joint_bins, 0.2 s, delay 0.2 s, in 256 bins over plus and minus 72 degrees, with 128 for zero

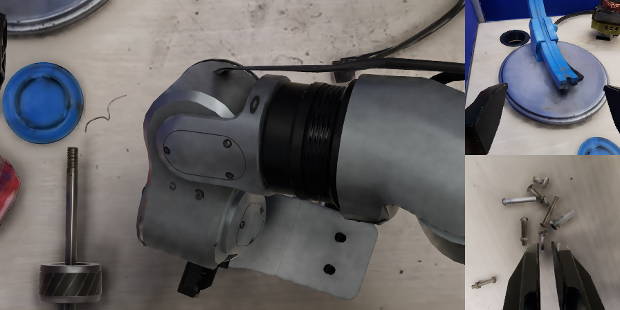R joints -94 -5 87 21 -46 -79 56, 158 5 25, -6 -20 -98, -95 31 -1, 9. L joints -3 8 32 -31 -1 37 -43, 286 223 92, 93 -22 -31, -22 -98 2, 82. Camera 172 -2 694, 5 4 -100, 5 -100 -4

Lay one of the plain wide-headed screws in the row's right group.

129 127 129 128 129 130 128 27 128 128 128 128 128 128 128 255
